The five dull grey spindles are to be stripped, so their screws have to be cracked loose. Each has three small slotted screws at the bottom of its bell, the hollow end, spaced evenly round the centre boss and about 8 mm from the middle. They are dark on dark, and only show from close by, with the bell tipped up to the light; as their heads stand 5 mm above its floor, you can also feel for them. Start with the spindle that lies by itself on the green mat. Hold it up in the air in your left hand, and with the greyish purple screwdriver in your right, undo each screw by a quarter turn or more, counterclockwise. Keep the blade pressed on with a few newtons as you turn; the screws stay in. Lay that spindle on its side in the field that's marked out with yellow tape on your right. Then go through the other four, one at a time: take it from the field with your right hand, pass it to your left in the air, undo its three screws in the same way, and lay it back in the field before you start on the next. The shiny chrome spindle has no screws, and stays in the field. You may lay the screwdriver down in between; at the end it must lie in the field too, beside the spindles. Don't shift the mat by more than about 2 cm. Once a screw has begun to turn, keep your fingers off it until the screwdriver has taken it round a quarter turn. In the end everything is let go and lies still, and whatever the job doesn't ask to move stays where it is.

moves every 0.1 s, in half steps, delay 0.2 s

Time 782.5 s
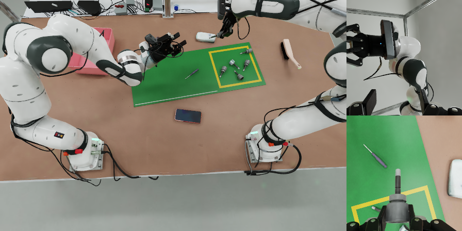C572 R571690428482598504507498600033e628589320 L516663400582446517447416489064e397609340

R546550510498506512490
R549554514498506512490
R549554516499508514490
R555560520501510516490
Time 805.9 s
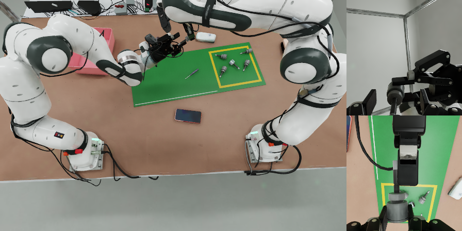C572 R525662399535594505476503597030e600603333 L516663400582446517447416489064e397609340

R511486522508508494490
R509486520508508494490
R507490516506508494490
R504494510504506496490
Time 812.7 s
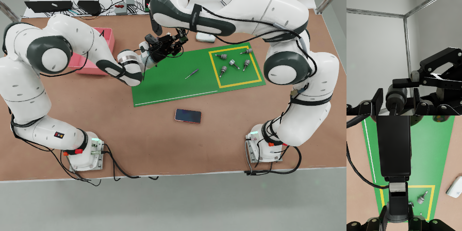C572 R518665400538592508480500598030e591611336 L516663400582446517447416489039e397609340

L500496500500500500471
L500498500500500500471
L500498500500500500471
hold
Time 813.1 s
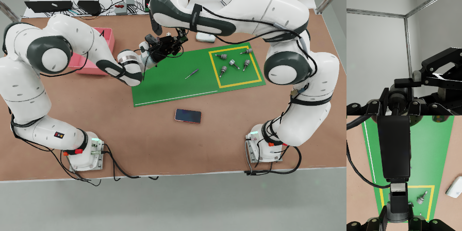C572 R518664400538592508480500598030e591611336 L516663400582446517447416489030e397609340

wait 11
R498502500498500500530
R498502500498500500530
R498502500498500500530
R498500500498500500521
R498496496500500502508 L498504502
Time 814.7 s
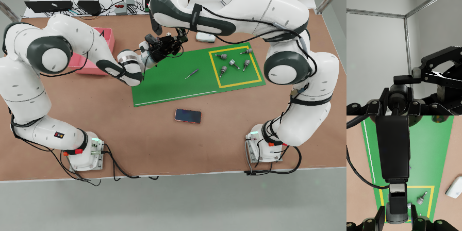C572 R518665401538592507481500598052e591611336 L516662400582446517447416489030e397609340

R496490494 L498508502
R496488494 L498508502
R500488494 L498508502
R502488496 L498508502
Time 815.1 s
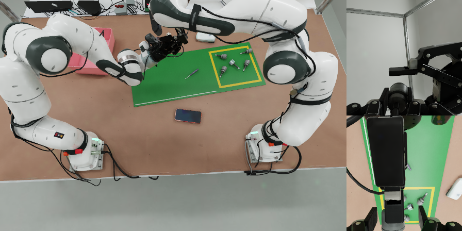C572 R518666401538592507481500598060e591611336 L516662400582445516447416489030e397609339

R504492496 L498508502
R506496498 L498508504
R506498498 L498506504
R520492501498500508500 L498504504
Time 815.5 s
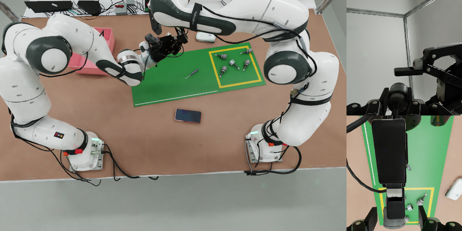C572 R517665401537593507480500598060e592611336 L516662399582446517447416489030e397609339

R532484503495500518500 L498502504
R544482508495500530500 L498502504
R554482506494498538500
R550492500494498544500
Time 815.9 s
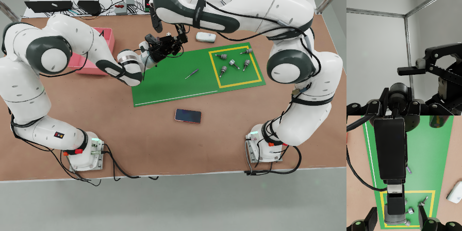C572 R518663401529596504482501598060e597606335 L516662400583446517447416489030e397609339

R542504492494498546500
R535516487494498546500
R529524485494496546500
R525528487494498546500
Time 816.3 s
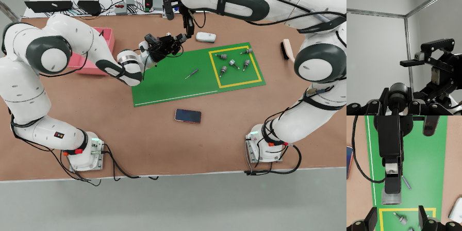C572 R521660403506600499482502598060e610597330 L515663400583446517447416489030e397609339

R522526491494498548500
R522524493496498548500
R522522495496500550500
R522522495496500548500
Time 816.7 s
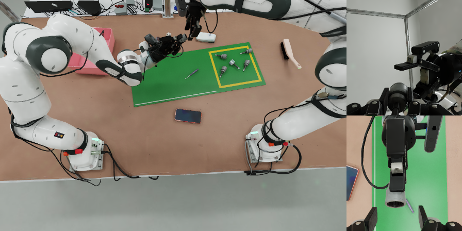C572 R521662402479597493481503598060e619591321 L515663400583446517447416489030e397609339

R522520495496500548500
R520518495496500548500
R518518495496500550500
R516516495496500550500
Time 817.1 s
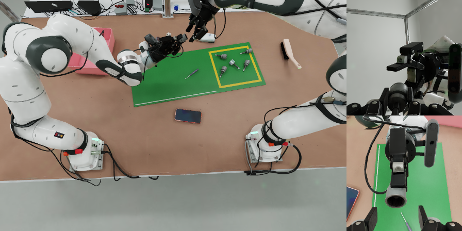C572 R522665401452587488480503598060e624588315 L515663400583446517447416489030e397609339

R514516495496500548500
R512514495496500548500
R508512496496502548500
R502516492496500548500
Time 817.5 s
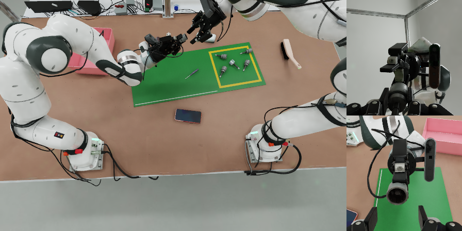C572 R522667401430570484480503598060e627587312 L515663400583446517447416489030e397609339

R498518490494498544500
R496518490495498534500
R492518494497498528500
R486516495497498526500
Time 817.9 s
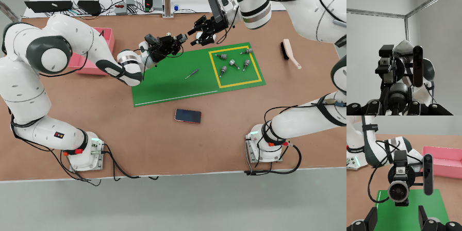C572 R522668400415549483481501598060e627587313 L515663400583446517447416489030e397609339

R482516495497496524500
R482516497497496524500
R488516499497496520500
R494514502498498512500
